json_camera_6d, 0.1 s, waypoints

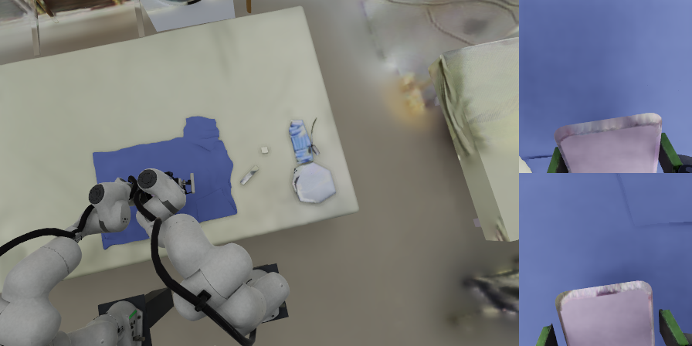R -374 82 1346, 0 18 98, 22 96 -18, 88. L -454 103 1352, 30 9 95, -23 -96 16, 77. Camera 1449, 0 -17 -98
{"right": {"position": [-0.374, 0.082, 1.346], "rotation": [0.976, -0.215, 0.035, 0.218, 0.960, -0.178], "gripper": 0.088}, "left": {"position": [-0.454, 0.103, 1.352], "rotation": [-0.926, 0.269, 0.267, -0.232, -0.959, 0.163], "gripper": 0.077}}

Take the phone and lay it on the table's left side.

{"right": {"position": [-0.292, 0.058, 1.334], "rotation": [0.941, -0.335, 0.056, 0.340, 0.925, -0.171], "gripper": 0.088}, "left": {"position": [-0.510, 0.117, 1.351], "rotation": [-0.928, 0.263, 0.265, -0.223, -0.960, 0.171], "gripper": 0.063}}
